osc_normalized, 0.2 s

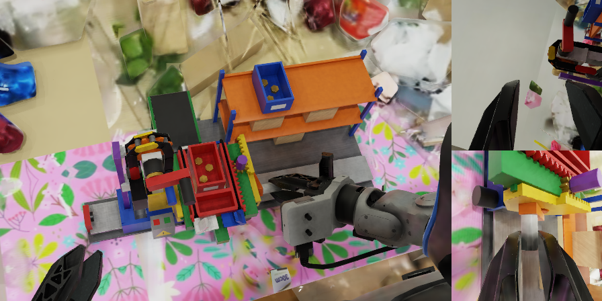R 243 -11 71, 60 55 -58, 71 -4 70, 13. L 168 238 215, 71 -66 24, 8 -26 -96, 39. Camera 20 194 715, 40 -21 -89, -28 -95 10

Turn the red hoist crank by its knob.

[0.001, 0.018, 0.000, 0.000, -0.006, -0.007, 0.80, 0.000, 0.000, 0.000, 0.000, 0.000, 0.000, 0.02]
